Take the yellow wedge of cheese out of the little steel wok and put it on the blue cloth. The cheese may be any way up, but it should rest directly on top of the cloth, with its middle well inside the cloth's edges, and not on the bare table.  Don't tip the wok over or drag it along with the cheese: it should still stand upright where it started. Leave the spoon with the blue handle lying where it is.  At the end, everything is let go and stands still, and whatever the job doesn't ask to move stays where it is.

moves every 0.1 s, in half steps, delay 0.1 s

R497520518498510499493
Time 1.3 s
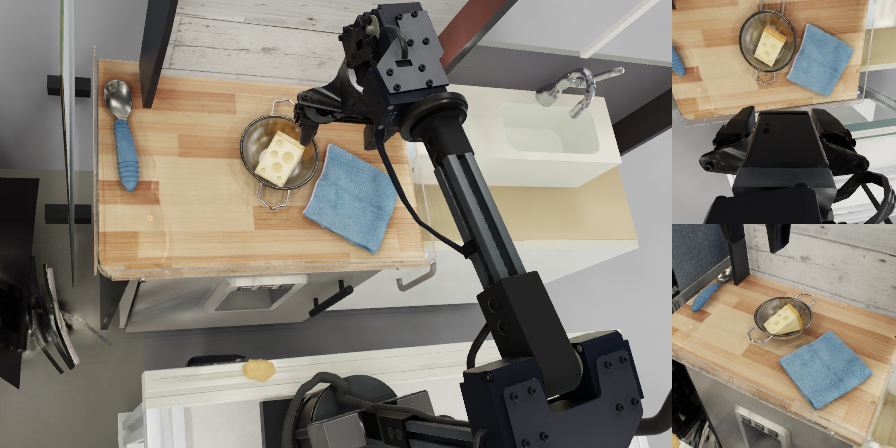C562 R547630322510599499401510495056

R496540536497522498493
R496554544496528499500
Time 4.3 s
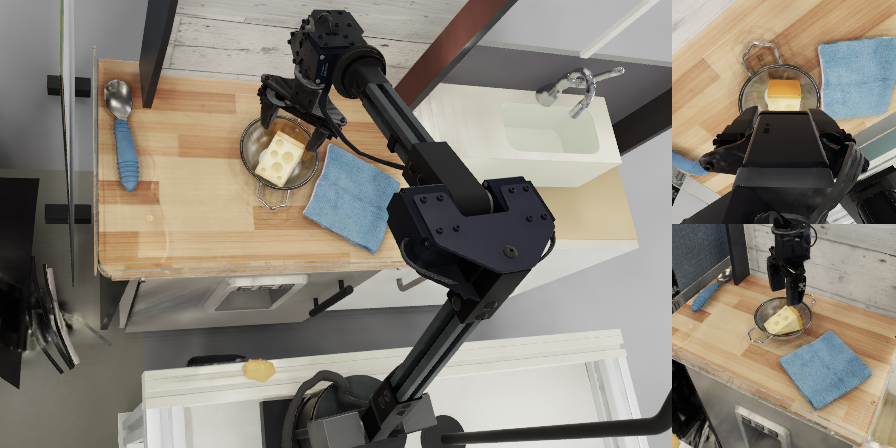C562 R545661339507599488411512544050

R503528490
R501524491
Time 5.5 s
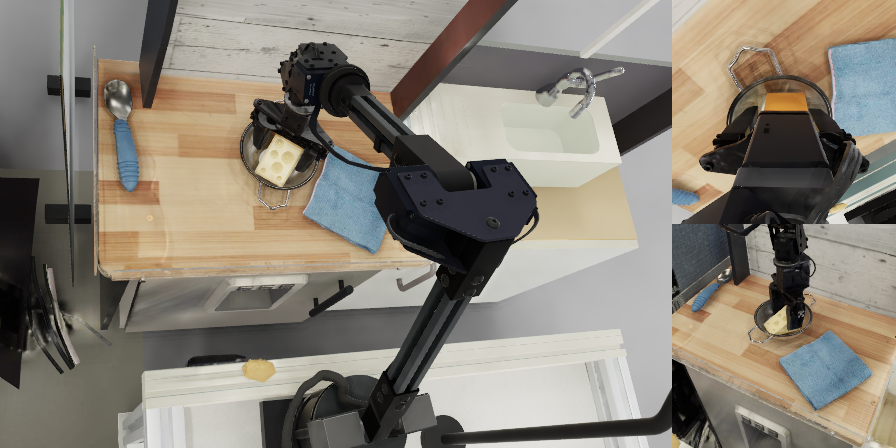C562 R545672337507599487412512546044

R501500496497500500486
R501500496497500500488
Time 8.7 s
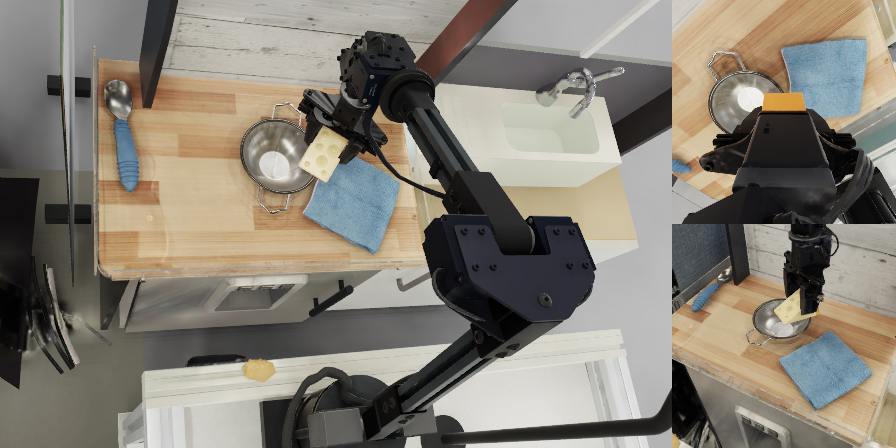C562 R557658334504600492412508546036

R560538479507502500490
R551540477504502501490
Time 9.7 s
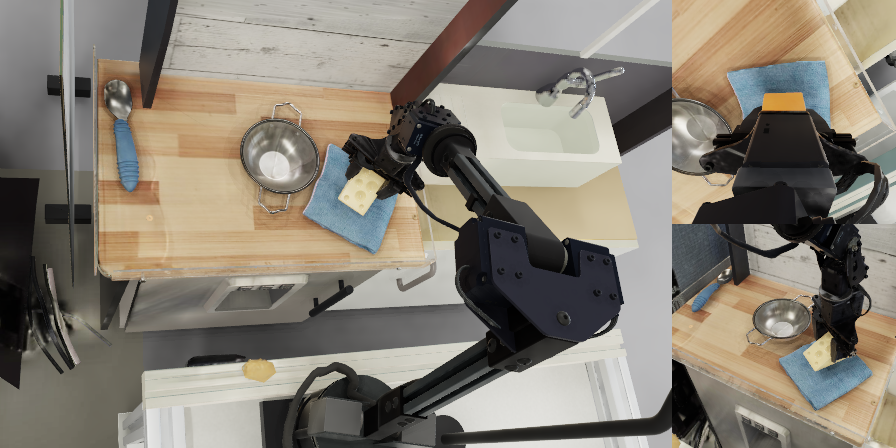C562 R571668330503600503413501548036

R505524494
R503526492
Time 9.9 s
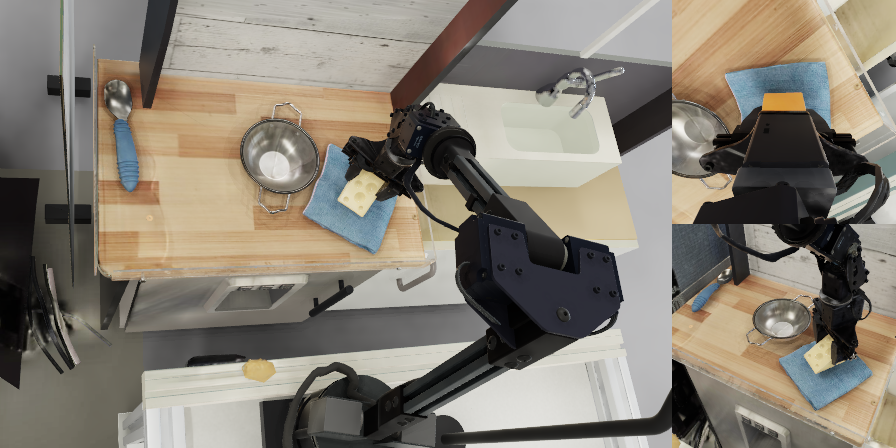C562 R571669330502600504412500548036

R503522492498498499490
R501516491
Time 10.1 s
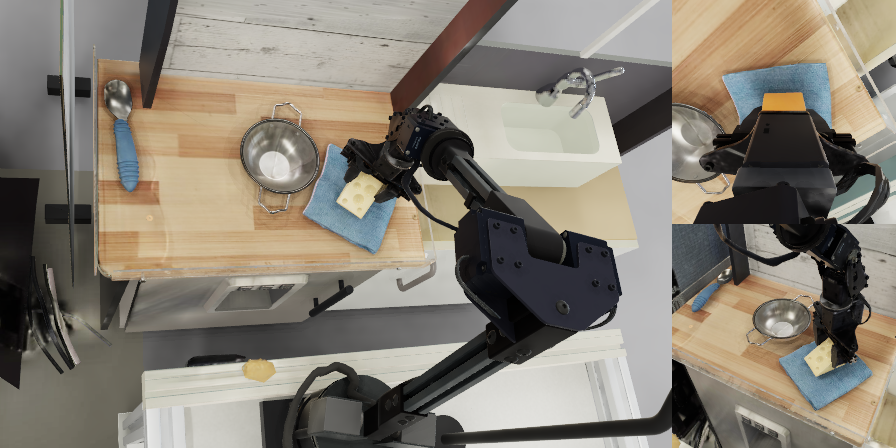C562 R571670330502600504413500548036

R501512491
R502510494
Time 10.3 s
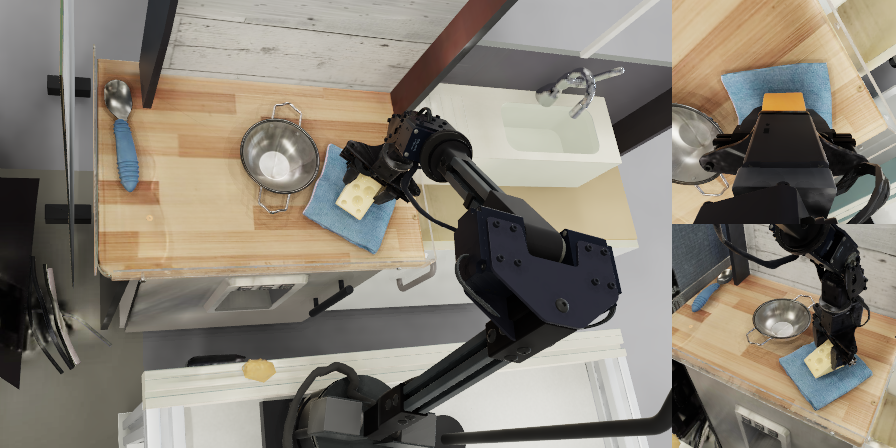C562 R571671330502600505413500548036

R502510494
R503510492
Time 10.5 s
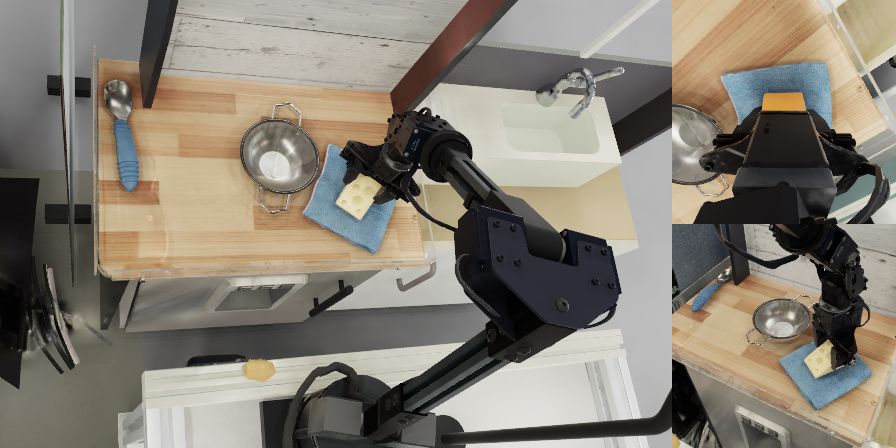C562 R571671330502600504413500548036

R502508494
R501504498
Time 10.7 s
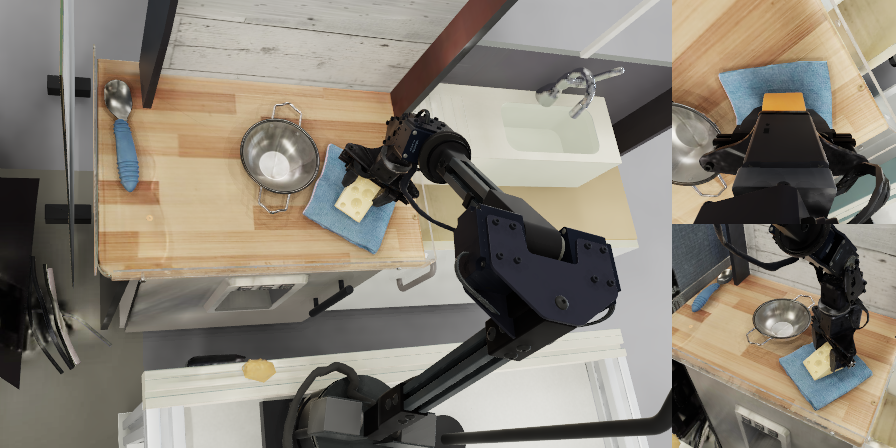C562 R571672329502600504412500548036

hold
hold
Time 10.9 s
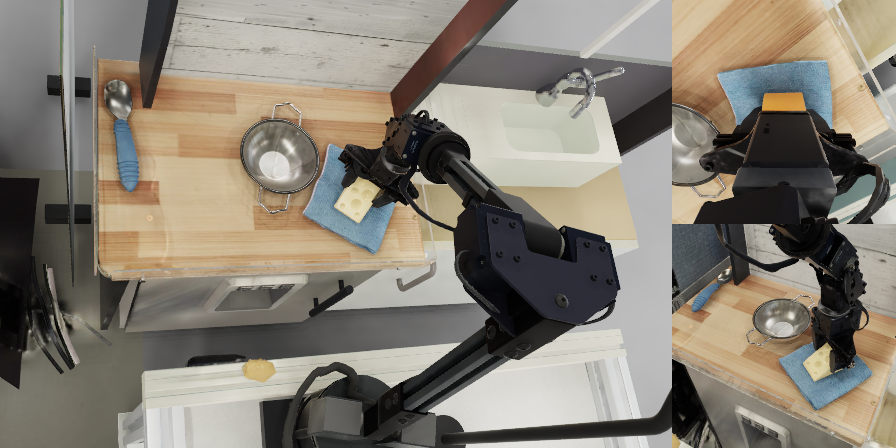C562 R571672329502600504412500548036

hold
R501500498500500500518
R500500500500500500518
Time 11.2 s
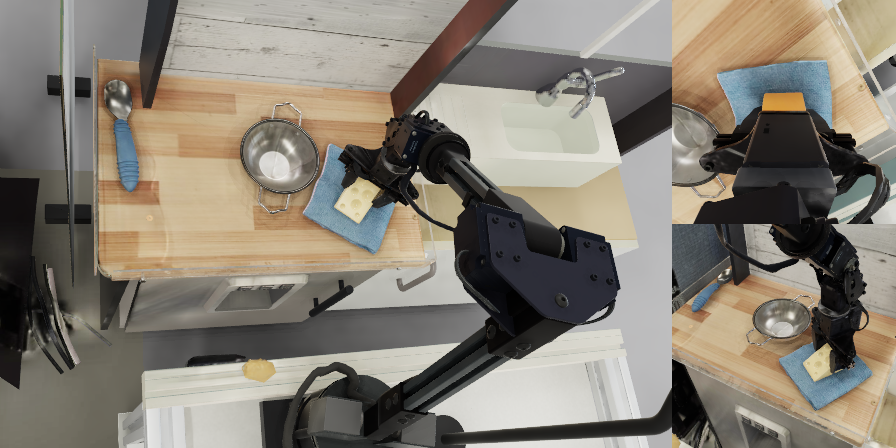C562 R571672329502600504412500548036

R500500500500500500512
hold
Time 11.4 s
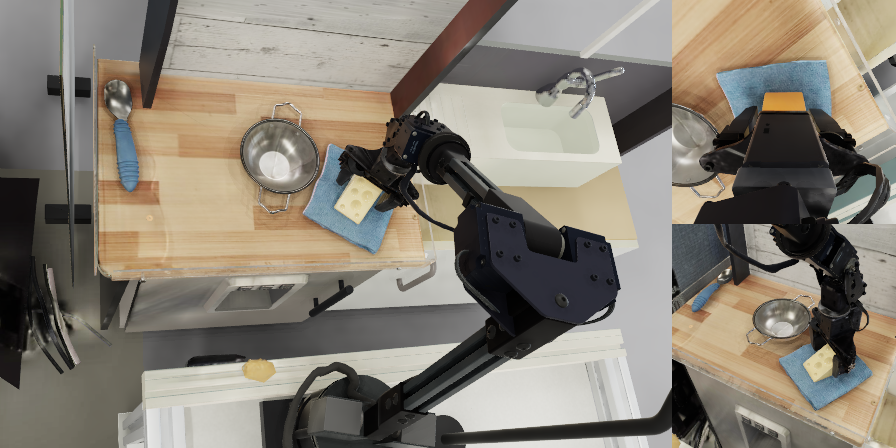C562 R571672329502600504412500548051

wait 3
R500474500
R498450499
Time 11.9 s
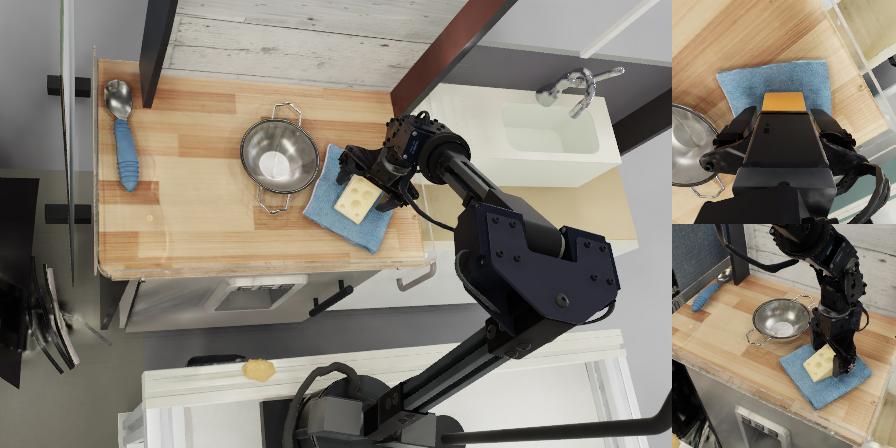C562 R571672329502600503412501548052

R499416502
R501390506
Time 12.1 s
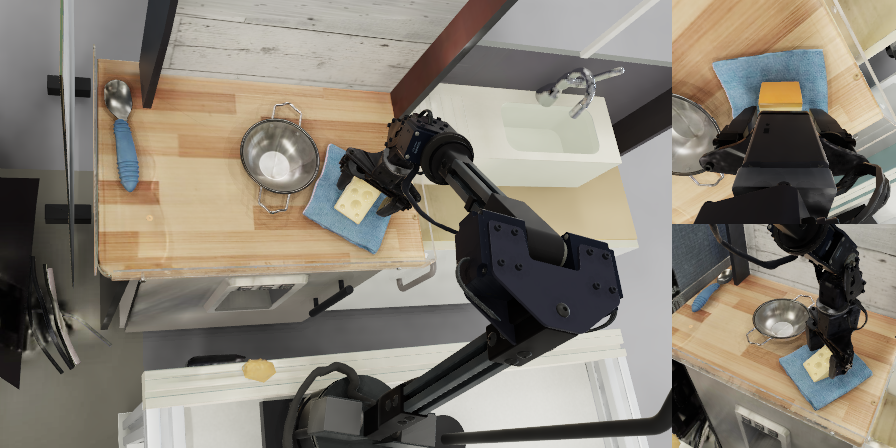C562 R571671327502600499412502548052

R501422513508500499500
R500468510508500499500
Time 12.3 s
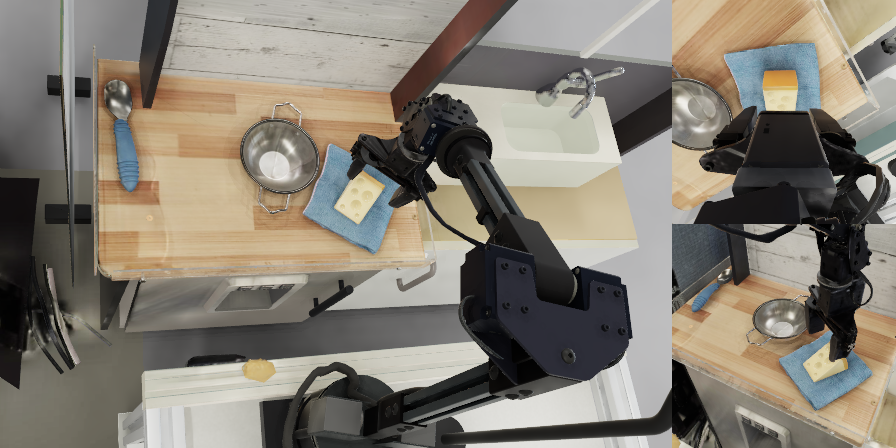C562 R570660327501600499413501548052

R500490503
R500490503
